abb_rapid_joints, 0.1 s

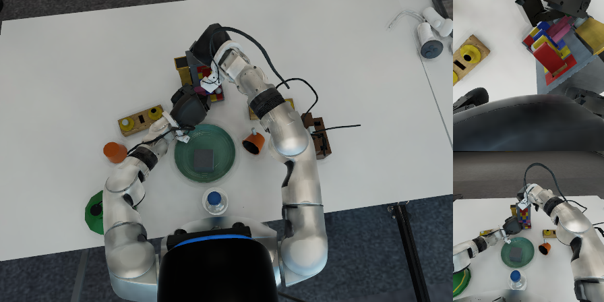R joints -87 -20 77 61 -24 -13 14, 457 -35 168, 16 -16 -98, 64 77 -2, 84, tips -30 34 121, -30 132 123, -53 48 55. L joints -50 25 -74 46 80 12 38, 436 55 53, 77 9 -63, 12 -99 1, 17, tips 23 69 120, 27 103 117, 58 47 55. Camera 61 -17 725, 29 -3 -96, -10 -100 0
T_ROB_R: MoveAbsJ [-86.7,-19.5,77.4,60.6,-23.6,-12.7,14.1], vmax, fine, tool0;
T_ROB_R: g_MoveTo 83.9;
T_ROB_R: Set_thumb [-29.8,34.0,120.9];
T_ROB_R: Set_index [-29.6,132.3,122.5];
T_ROB_R: Set_middle [-53.5,47.8,54.9];
T_ROB_L: MoveAbsJ [-50.4,24.7,-73.8,46.2,80.1,12.0,37.7], vmax, fine, tool0;
T_ROB_L: g_MoveTo 17.2;
T_ROB_L: Set_thumb [23.0,68.9,120.1];
T_ROB_L: Set_index [27.4,103.1,117.2];
T_ROB_L: Set_middle [58.0,46.9,55.4];

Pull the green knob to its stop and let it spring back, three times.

T_ROB_R: MoveAbsJ [-86.2,-19.1,77.7,60.9,-23.6,-13.1,14.5], vmax, fine, tool0;
T_ROB_R: g_MoveTo 90.0;
T_ROB_R: Set_thumb [-29.6,34.8,121.0];
T_ROB_R: Set_index [-29.6,131.9,122.6];
T_ROB_R: Set_middle [-53.5,47.8,54.8];
T_ROB_L: MoveAbsJ [-48.8,27.4,-74.4,39.7,81.4,14.6,34.5], vmax, fine, tool0;
T_ROB_L: g_MoveTo 0.0;
T_ROB_L: Set_thumb [23.0,68.7,120.2];
T_ROB_L: Set_middle [58.0,46.9,55.3];
